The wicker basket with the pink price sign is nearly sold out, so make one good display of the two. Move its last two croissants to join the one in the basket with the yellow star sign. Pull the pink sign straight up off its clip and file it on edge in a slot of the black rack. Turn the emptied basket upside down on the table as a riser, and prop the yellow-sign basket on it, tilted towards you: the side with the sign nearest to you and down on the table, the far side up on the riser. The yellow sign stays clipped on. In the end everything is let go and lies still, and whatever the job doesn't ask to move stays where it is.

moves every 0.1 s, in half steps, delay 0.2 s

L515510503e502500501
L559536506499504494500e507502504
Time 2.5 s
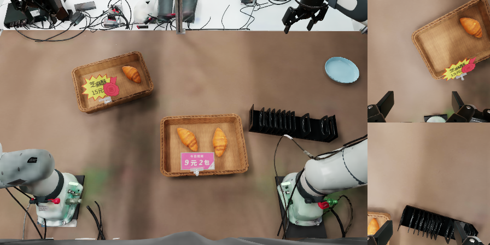C564 R614668434503600496599498516088e629599318 L369656433496599487599503489088e365601324

L621572506499506487500e514502507
L673608497497506483500e523504508
L706630476493504481500e532504509
L729644446492502480500e538506508
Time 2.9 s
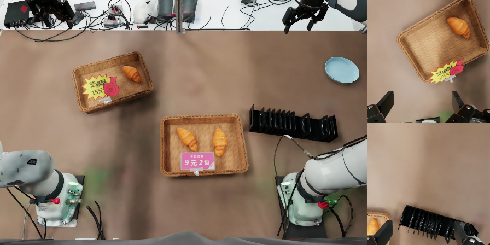C564 R614668434503600496599498516088e629599318 L387666433502599486599496486088e368601325

L732652412489498481500e544506503
L718656379487492484500e545504497
L693654355484488487500e547506495
L660648340486486493500e549506492
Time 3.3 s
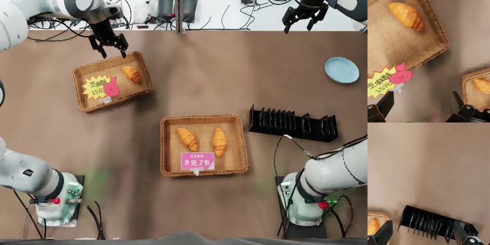C564 R614668434503600496599498516088e629599318 L435697418515596477597482486088e376603327

L619634339487486498500e545506487
L582614353489486502500e542506485
L551592377492486504500e533504486
L524568410496488507500e523504487
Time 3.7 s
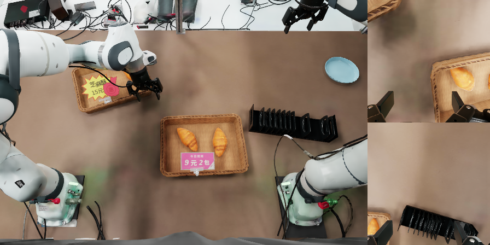C564 R614668434503600496599498516088e629599318 L466727384520592468597478498088e386604325

L510538449498494503500e514502490
L503512485e505500496
hold
hold
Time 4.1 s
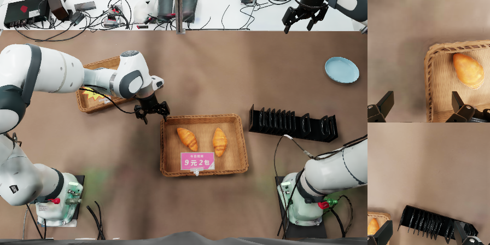C564 R614668434503600496599498516088e629599318 L471739367519592466598481505088e391605323

hold
hold
L509520489500498500460
L519544479500498500460
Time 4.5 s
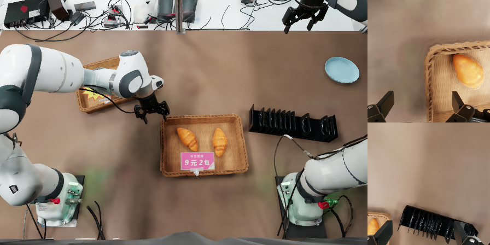C564 R614668434503600496599498516088e629599318 L471739368520592466598481505088e391605324

L525562473502498501460
L523556480501498498466
L514532490501498498474
L507526493500498500483
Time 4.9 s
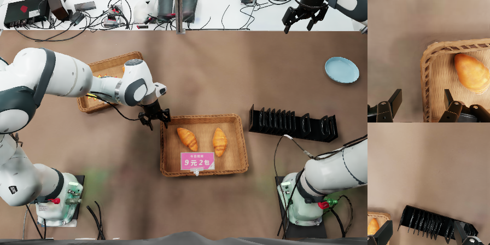C564 R614668434503600496599498516088e629599318 L475748363519592466598481506063e395608326

L506526492500500500492
L508526491
L508520496
L505514496
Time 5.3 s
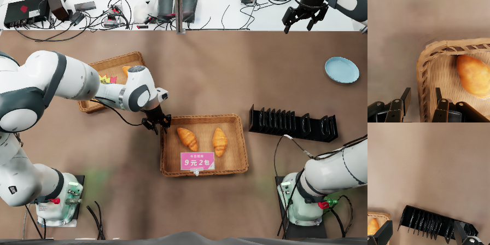C564 R614668434503600496599498516088e629599318 L476754361520592466598481506041e399610328

L505516496
L504514498
L504512498
L504510498
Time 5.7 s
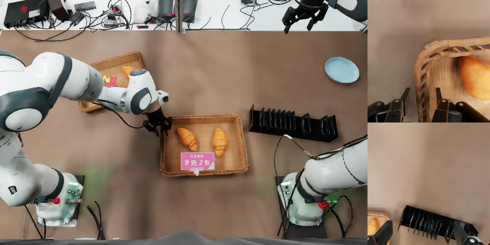C564 R614668434503600496599498516088e629599318 L477757360520592466598481506041e401612329

L504512498
L504510498
L503506499500498500460
L502502501500498500460
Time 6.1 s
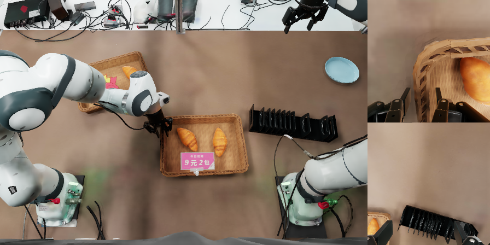C564 R614668434503600496599498516088e629599318 L477759360520592466598481506041e402612329

L502502501502500501461
L500502500502500501470
L500502500500500500479
L499502502500500500487
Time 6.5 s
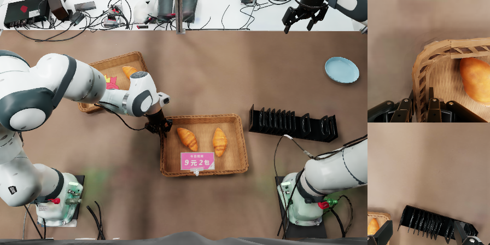C564 R614668434503600496599498516088e629599318 L478759359520592466598481506017e402613330

L499502502500500500487
L499502502500500500487
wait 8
R497502501e500500500
R488506497499502497500e497500501
R473512494e494500501
R458520491500502493500e492500502
R450526488499504490500e490500501
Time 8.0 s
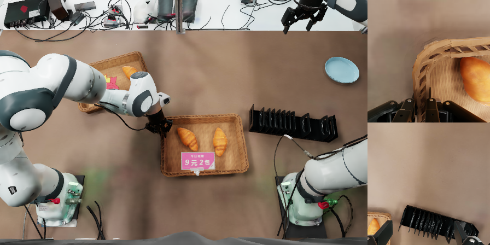C564 R613669433503600496599497515088e629599318 L478759359520592466598481506013e402613329

R439530483499506490500e487502501
R428534478501506488500e486502500
R421536474502506487500e484500499
R411542467506506484500e482500498
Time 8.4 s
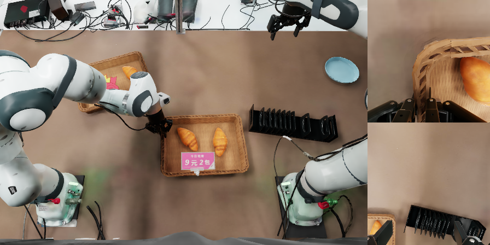C564 R601674430509599495599491512088e626599318 L478759359520592466598481506013e402613329

R409544461507506486500e481500497
R405546451508506484500e478500493
R401546443511506483500e476502493
R398550437514504483500e474502492
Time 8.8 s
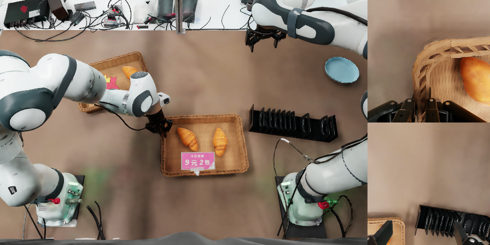C564 R582683422519598497598481508088e622600318 L478759359520592466598481506013e402613329

R399552428516504484500e473502489
R401552422519504486500e473502487
R401550414522502488500e472502484
R406550406523502491500e473502479
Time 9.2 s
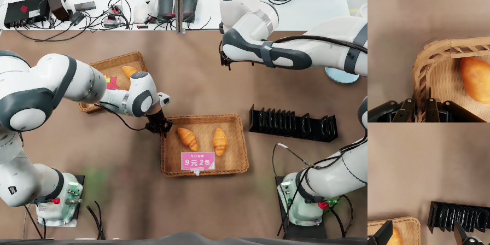C564 R560693407531595506595469502088e617600316 L478759359520592466598481506013e402613329

R414550399524500492500e472502477
R419548395527498496500e473502475
R423548388529498500500e476502472
R432546385528496502500e478502471
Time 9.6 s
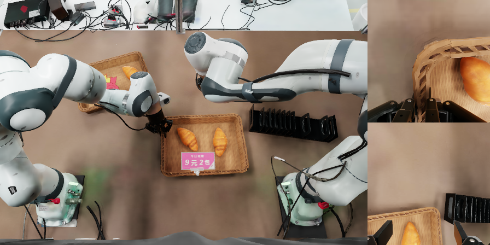C564 R540704386537591521593463496088e612600312 L478759359520592466598481506013e402613329

R441546386526494505500e480502472
R448546383526494508500e481502471
R457542385526494512500e487502469
R465538383524492514500e489502469
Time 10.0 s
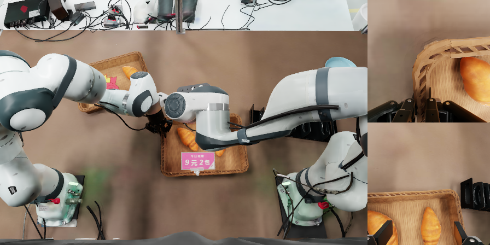C564 R525714361534585540594466493088e607601306 L478759359520592466598481506013e402613329

R475538387521492516500e491502470
R481536391518492517500e493502471
R487534397516490516500e493502471
R492532403513490516500e494502472
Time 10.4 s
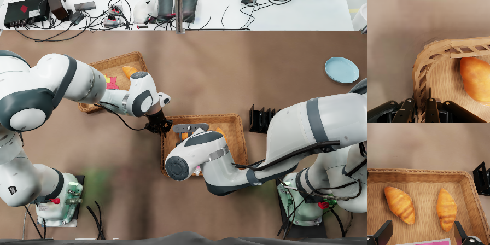C564 R518722336522581555597477494088e605601300 L478759359520592466598481506013e402613329

R500530411511490517500e497502476
R502526422509492516500e500502478
R505522431507492514500e499502480
R506520437506492513500e501502481
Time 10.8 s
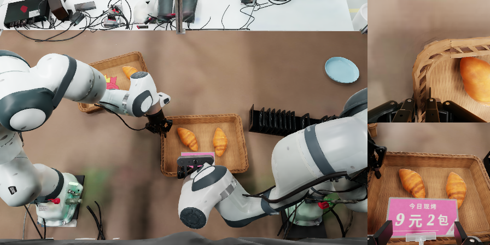C564 R517728315509577563599489499088e604601294 L478759359520592466598481506013e402613329

R507516450504494512500e501500484
R507512461503496509500e501502488
R503508473503496507500e498502492
R503508485e498502496
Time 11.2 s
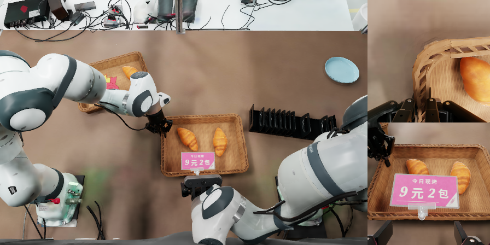C564 R519732302499575566600498504088e604602290 L478759359520592466598481506013e402613329

R501504496e498500499
hold
hold
hold
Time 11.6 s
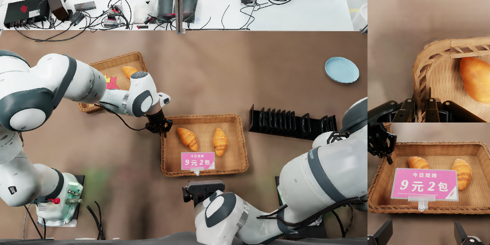C564 R519733299497574567600500505088e604602289 L478759359520592466598481506013e402613329

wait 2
R493518517500500500460
R487538530500502500460
R487546537500502500460
R490538529500500500460
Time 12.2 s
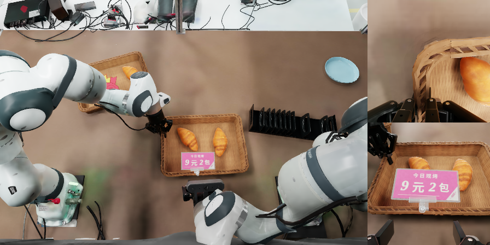C564 R518735301497574567600500505080e603602289 L478759359520592466598481506013e402613329

R496524521499500502464
R497522522499500502474
R499518519500500500483
R499514512500500500493
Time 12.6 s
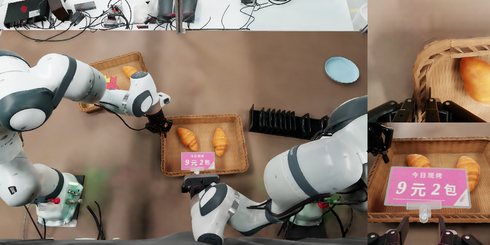C564 R517742307497575567600500505042e597605289 L478759359520592466598481506013e402613329

R499508504
R498506506
R499504504500500500470
R501502503500500500470
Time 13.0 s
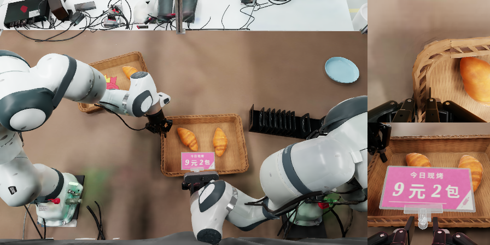C564 R517745310497575567600500505030e596605290 L478759359520592466598481506013e402613329

R500500500502500501473
R500500500502500501483
R500500500500500500492
R500498500500500500492
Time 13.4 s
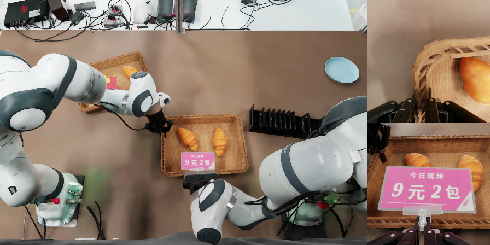C564 R517745310497574567600500505008e595605290 L478759359520592466598481506013e402613329

R500498500500500500492
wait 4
R500490500
R500482500
R500472500
R501464498
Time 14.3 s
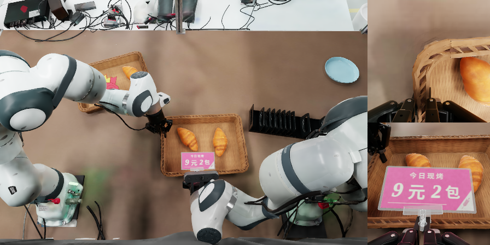C564 R517745310497575567600500505008e596605290 L478759359520592466598481506013e402613330

R504442498
R506428502
R504406501
R506402499
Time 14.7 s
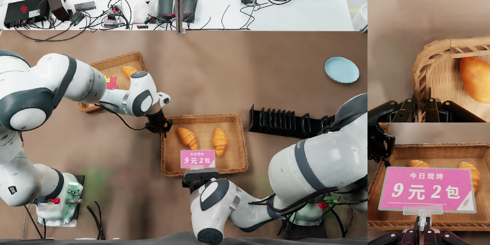C564 R516735310496574567600500505008e602602291 L478759360520592466598481506013e402613330

R506414499
R503424502
R503462502
R503490499
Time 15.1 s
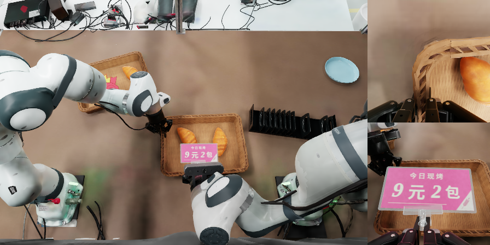C564 R516716310496574567600501505008e614598295 L478759360520592466598481506013e402613330

R503508499
R500504500
hold
hold
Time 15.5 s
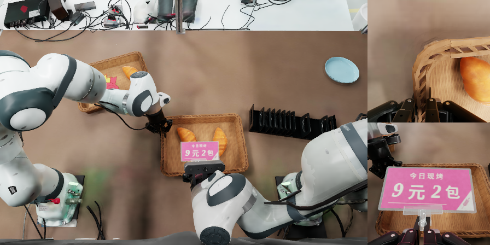C564 R517713310497574567600500505008e617598296 L478759360520592466598481506013e402613330

hold
R501502503e498500499
R502502508501500496492e497500501
R504500515500498493492e497500501
R506498521499498490492e499500502
R508498527499498487492e501500503
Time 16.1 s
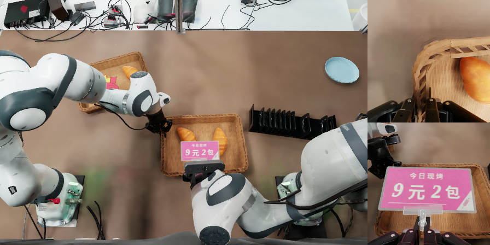C564 R517713311498574567600498505008e617598296 L478759360520592466598481506013e402613330

R511498534498496484492e499500504
R513498538499494483492e501500506
R517498543499494480492e501500506
R521498548497494476492e501500506
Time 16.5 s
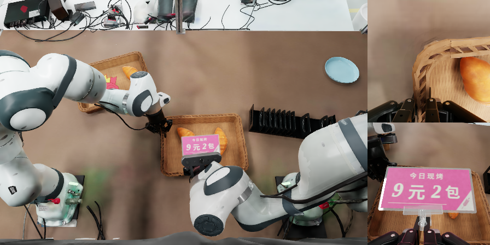C564 R519713317503574567599489508008e617598296 L478759360520592466598481506013e402613330

R525498553495494475492e502500508
R527496554493494474492e502500508
R531496554492492473492e504500508
R533496558489492469492e503500507
